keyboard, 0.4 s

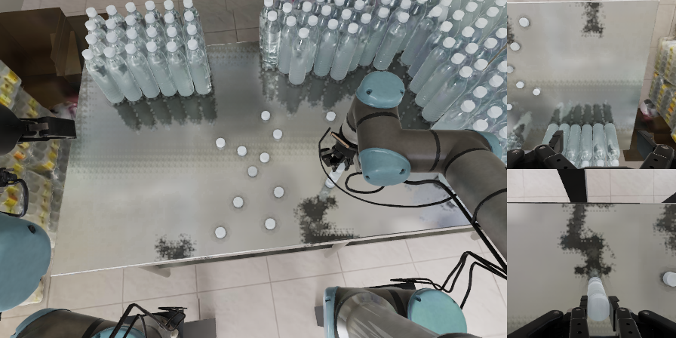R 217 740 351, 0 100 -1, -99 0 -11, 28. L -369 453 279, -5 88 46, -99 0 -10, 87. Camera 866, -2 91 42, 100 2 0

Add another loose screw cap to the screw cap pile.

R> r11 s1 z15
